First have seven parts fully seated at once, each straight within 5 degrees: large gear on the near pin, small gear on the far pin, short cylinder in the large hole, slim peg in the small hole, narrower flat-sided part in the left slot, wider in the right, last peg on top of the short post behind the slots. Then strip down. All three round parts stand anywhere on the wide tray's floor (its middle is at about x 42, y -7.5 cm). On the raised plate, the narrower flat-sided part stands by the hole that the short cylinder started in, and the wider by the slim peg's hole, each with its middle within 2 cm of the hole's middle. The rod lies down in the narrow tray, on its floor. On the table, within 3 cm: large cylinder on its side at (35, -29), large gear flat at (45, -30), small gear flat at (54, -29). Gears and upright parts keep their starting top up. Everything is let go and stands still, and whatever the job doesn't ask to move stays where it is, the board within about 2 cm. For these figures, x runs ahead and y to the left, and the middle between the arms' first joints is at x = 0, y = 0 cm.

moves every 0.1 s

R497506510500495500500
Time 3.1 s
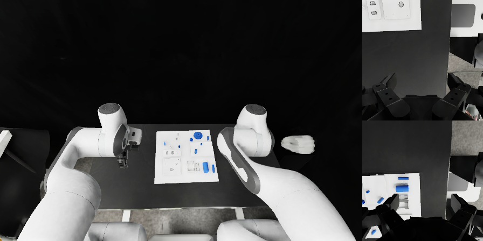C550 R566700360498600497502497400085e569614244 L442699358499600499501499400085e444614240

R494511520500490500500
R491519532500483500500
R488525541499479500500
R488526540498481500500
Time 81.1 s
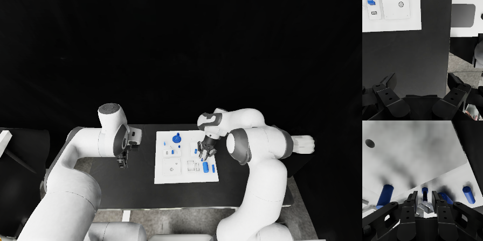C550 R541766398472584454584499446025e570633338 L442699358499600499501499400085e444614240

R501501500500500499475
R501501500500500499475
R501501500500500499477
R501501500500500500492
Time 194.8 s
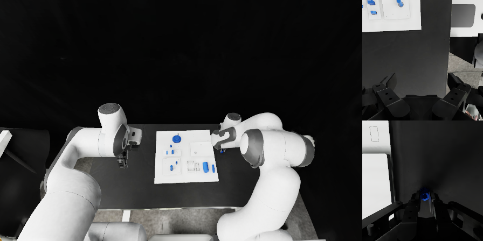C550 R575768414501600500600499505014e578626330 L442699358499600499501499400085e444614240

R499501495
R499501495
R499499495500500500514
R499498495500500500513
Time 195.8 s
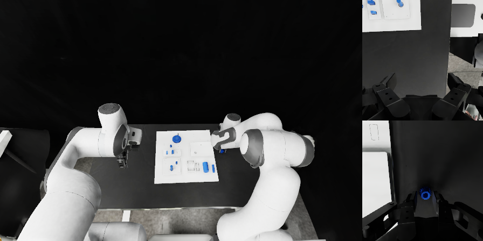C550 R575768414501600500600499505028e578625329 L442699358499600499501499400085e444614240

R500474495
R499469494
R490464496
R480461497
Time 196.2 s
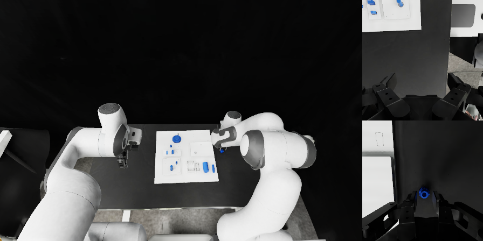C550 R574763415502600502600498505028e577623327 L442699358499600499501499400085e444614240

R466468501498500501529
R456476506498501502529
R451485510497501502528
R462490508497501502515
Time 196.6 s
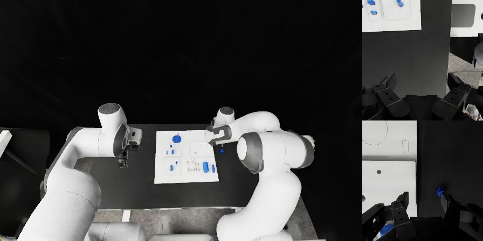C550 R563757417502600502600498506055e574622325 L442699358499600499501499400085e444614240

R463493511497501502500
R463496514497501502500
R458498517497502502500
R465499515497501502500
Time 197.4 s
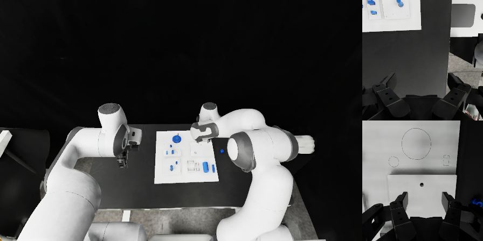C550 R541756423501600502600499505056e567625330 L442699358499600499501499400085e444614240

R464499517
R463499518
R459498520
R467498517
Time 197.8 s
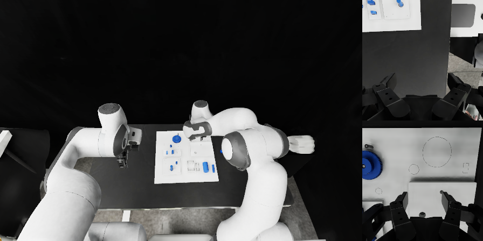C550 R529756427501600502600499505056e563628333 L442699358499600499501499400085e444614240

R465498517
R464498518
R459498520
R466498517
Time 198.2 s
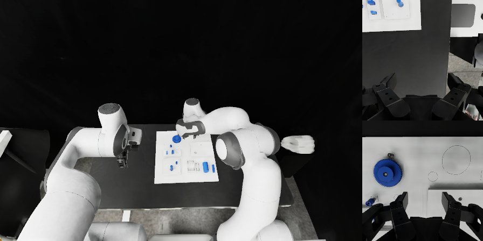C550 R520756430501600502600499505056e560632336 L442699358499600499501499400085e444614240

R464498518
R463498519
R460498521
R460502521
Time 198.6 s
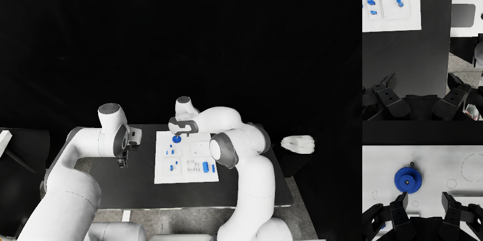C550 R507757434501600501600499505056e554637340 L442699358499600499501499400085e444614240

R463505519
R475506515
R487506511
R497506508
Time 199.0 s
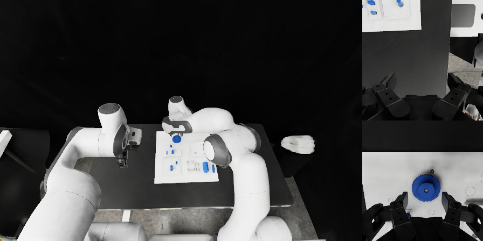C550 R498760437500600501600499505056e550643344 L442699358499600499501499400085e444614240

R502505505
R503504504
R502504503
R501505503
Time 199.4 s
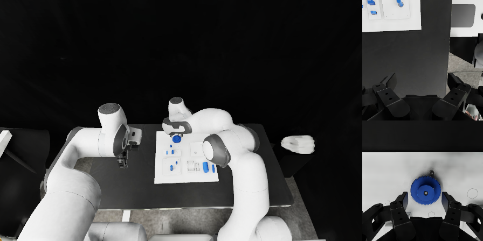C550 R499762437501600500600499505056e550645345 L442699358499600499501499400085e444614240

R501506503
R501506503
R501503504
R500503504
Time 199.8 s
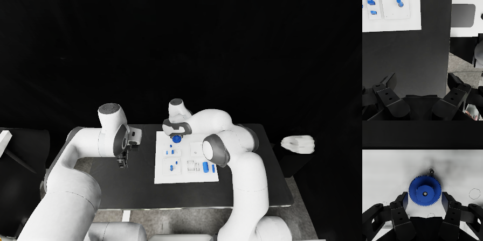C550 R499765437501600499600499505056e550646346 L442699358499600499501499400085e444614240

R500503504
R500503504
R501504503
R501502503
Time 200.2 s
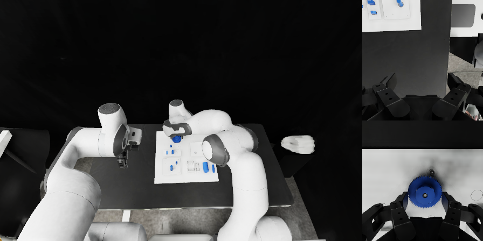C550 R499767436501600499600499505056e550647346 L442699358499600499501499400085e444614240

R500500503
R500497503
R500496503
R500496503
R500496503
R500496503
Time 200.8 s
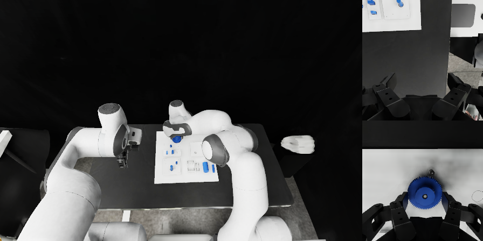C550 R499768437501600499600499505056e550647346 L442699358499600499501499400085e444614240

R500496503
R500497502
R501498501
hold
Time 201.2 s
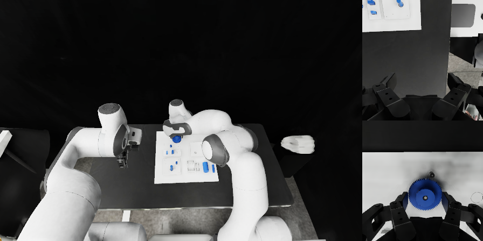C550 R499767438501600500600499505056e550647346 L442699358499600499501499400085e444614240

hold
R501500498
R501500498
R501500498
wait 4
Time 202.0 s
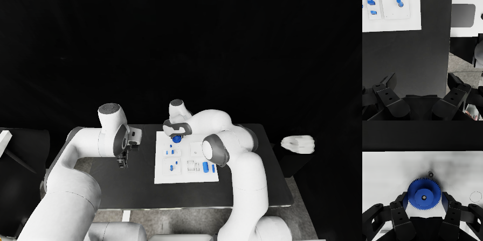C550 R500767437501600500600499505056e550647346 L442699358499600499501499400085e444614240

R499499499500500501460
R499499499500500501460
R499499500501500501460
R500500500501500501461
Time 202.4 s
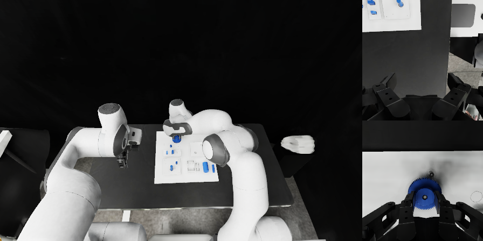C550 R499767437501600500600499505031e550647346 L442699358499600499501499400085e444614240

R500500500501500500469
R500500499501500500469
R500500499501500500469
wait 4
R501497499
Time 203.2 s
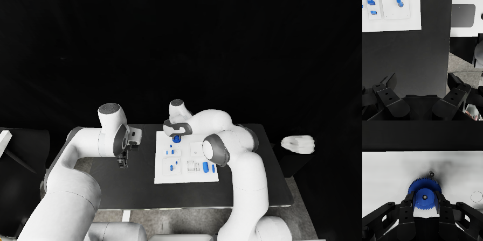C550 R499767437500600500600500505031e550647346 L442699358499600499501499400085e444614240

R501494499
R501490498
R501486498
R501483498
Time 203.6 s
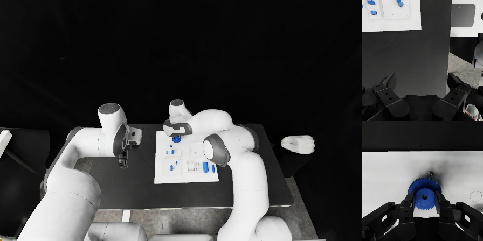C550 R499766437500600501600500505031e551646346 L442699358499600499501499400085e444614240

R501481498
R501481498
R501480498
R501479498
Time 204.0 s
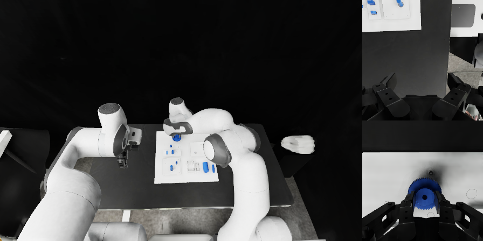C550 R499762438500600502600500505031e551644344 L442699358499600499501499400085e444614240

R501478498
R501475496
R502473494497501500490
R514476486496501500490
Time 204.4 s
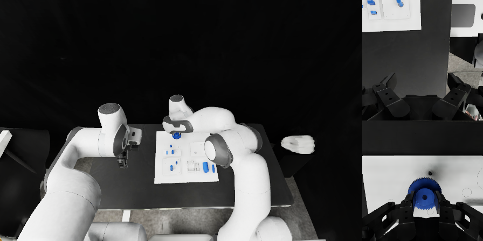C550 R499756439501600503600499505031e552641343 L442699358499600499501499400085e444614240

R526480477496501500490
R528486475496501500490
R533491470496500501490
R535493469497499502490
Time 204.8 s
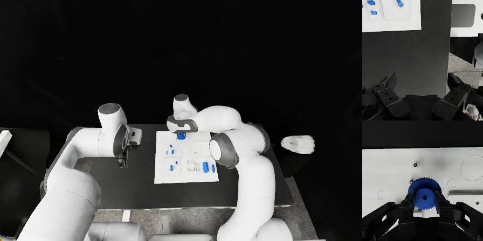C550 R508753434502600502600498503031e555635339 L442699358499600499501499400085e444614240

R537494467498498502490
R529494473498498502490
R530494472
R530493472499499502490
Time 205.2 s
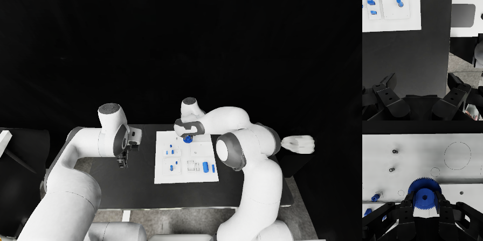C550 R519753427503600501600497504031e560630334 L442699358499600499501499400085e444614240

R534493470499499503490
R527493475499499503490
R530492474
R531492474
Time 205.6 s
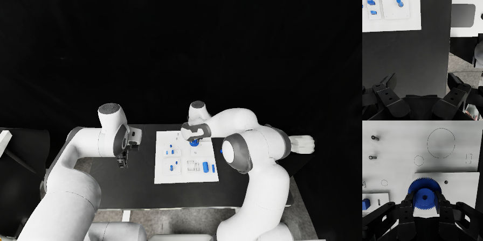C550 R529753421502600501600498504031e563625329 L442699358499600499501499400085e444614240

R534493472
R526493477
R528492476
R529492476
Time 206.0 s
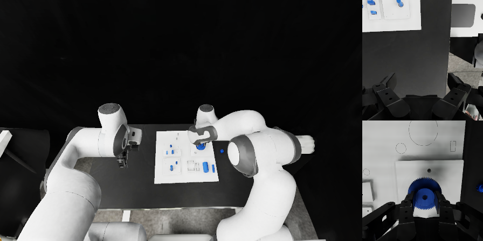C550 R538753415502600501600498504031e566621325 L442699358499600499501499400085e444614240

R533492473
R527492479
R529492478
R531492477
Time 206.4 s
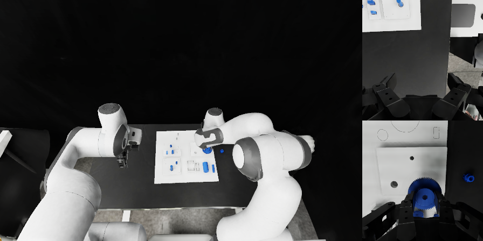C550 R549753408502600500600498504031e569617319 L442699358499600499501499400085e444614240

R535492475
R528492480
R530492480
R531492479
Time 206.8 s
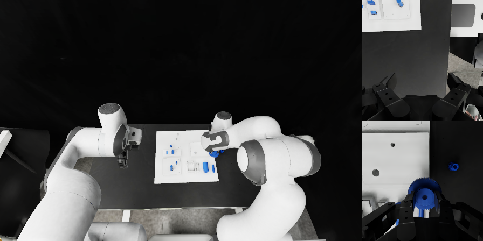C550 R558753402502600500600498504031e570615314 L442699358499600499501499400085e444614240

R535492477500499501490
R529492482
R530495481
R531499481
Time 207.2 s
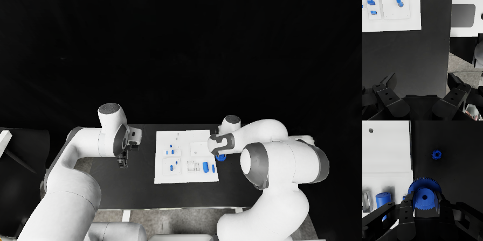C550 R568753396502600499600498504031e572613310 L442699358499600499501499400085e444614240

R534502478
R526501484
R516509491
R506515498
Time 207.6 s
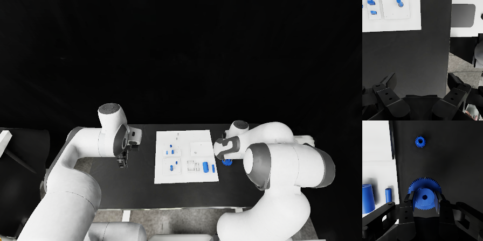C550 R578756390502600500600498503031e573612308 L442699358499600499501499400085e444614240

R501520502
R500522505
R501523507
R502522508
